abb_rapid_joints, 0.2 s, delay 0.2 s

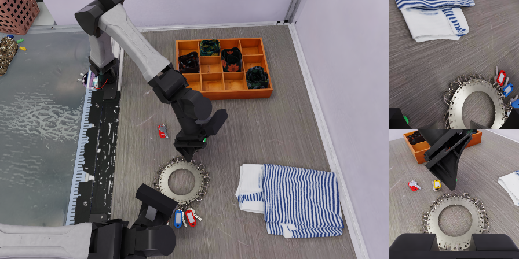R joints -2 57 28 -24 -49 -41, 220 -204 78, 42 74 -52, 85 -52 -6, 10. L joints -44 111 78 -18 11 -22, 300 -55 62, 31 -56 -77, -50 -78 37, 47. Camera 291 -361 832, 3 45 -89, 100 -7 0
T_ROB_R: MoveAbsJ [-2.1,56.7,27.5,-23.9,-49.4,-41.2], vmax, fine, tool0;
T_ROB_R: g_MoveTo 10.2;
T_ROB_L: MoveAbsJ [-44.3,110.6,77.5,-18.3,10.7,-21.9], vmax, fine, tool0;
T_ROB_L: g_MoveTo 46.7;

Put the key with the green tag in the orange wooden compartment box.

T_ROB_R: MoveAbsJ [6.6,54.1,44.5,-49.5,-27.9,-35.8], vmax, fine, tool0;
T_ROB_R: g_MoveTo 11.6;
T_ROB_L: MoveAbsJ [-42.0,117.1,94.6,-42.8,11.8,2.0], vmax, fine, tool0;
T_ROB_L: g_MoveTo 46.5;
